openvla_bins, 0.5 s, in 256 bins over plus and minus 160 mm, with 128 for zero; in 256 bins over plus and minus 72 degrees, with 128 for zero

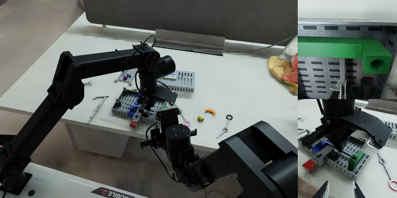R 42 85 780, -23 -42 87, 97 -18 17, 29. L -2 34 913, 1 68 74, -33 70 -64, 5. Camera 690, 0 -71 -70

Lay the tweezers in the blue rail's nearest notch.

128 128 128 128 128 128 85 128 128 128 128 128 128 0
